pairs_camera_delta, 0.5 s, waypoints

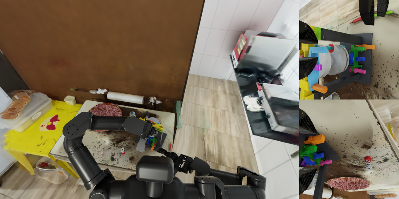R 79 411 1072, -65 1 76, -41 -84 -34, 64. L 16 221 1003, 17 24 96, -93 -28 23, 25. Camera 1207, 2 -68 -73

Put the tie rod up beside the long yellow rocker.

R: position x=+37 y=+28 z=+33 rotation rx=-15.1 ry=+13.3 rz=-26.8 grip=+1 | L: position x=+0 y=+0 z=+0 rotation rx=+0.0 ry=+0.0 rz=+0.1 grip=+1
